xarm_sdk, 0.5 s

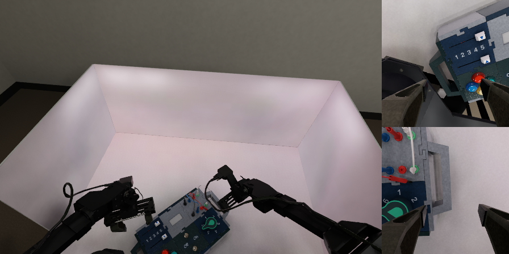R 281 -112 159, 19 16 -97, 66 -75 0, 68. L 142 213 213, -11 -8 -99, 36 -93 4, 68. Camera -51 30 927, 68 4 -74, 9 -100 2
right.set_servo_cartesian([280.8, -112.5, 159.3, 180.0, -14.4, 41.1])
right.set_gripper_position(834)
left.set_servo_cartesian([141.9, 212.6, 212.7, 177.9, 7.4, 21.0])
left.set_gripper_position(840)

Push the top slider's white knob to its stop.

right.set_servo_cartesian([277.9, -120.2, 169.8, 180.2, -14.2, 41.1])
right.set_gripper_position(848)
left.set_gripper_position(845)
